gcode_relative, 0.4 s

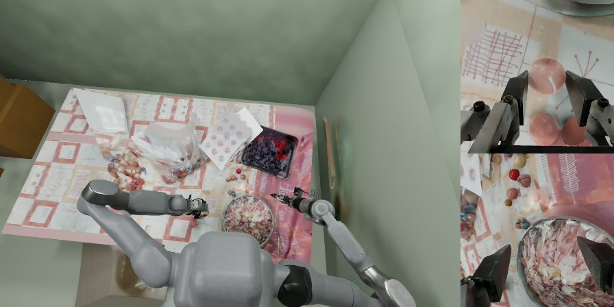R 369 -235 226, 33 54 -77, -17 -77 -61, 68. L 275 146 82, 9 -39 -92, -98 -21 0, 35. Camera 64 6 1435, 41 2 -91, 10 -100 2

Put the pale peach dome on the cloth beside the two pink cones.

T1 G91 G1 X0.0 Y0.0 Z0.0 A0.0 B0.0 C0.0 S67.9
T2 G91 G1 X-31.2 Y23.3 Z-22.2 A0.0 B0.0 C0.0 S0.0
